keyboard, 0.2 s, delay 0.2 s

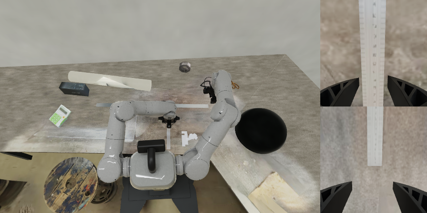R 355 1133 637, 0 100 0, 2 0 100, 50. L 37 1244 503, 0 100 8, -100 0 1, 44. Camera 1257, -2 89 46, 100 2 0

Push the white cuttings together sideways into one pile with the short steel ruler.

R> x1 L> a2 r11 k4
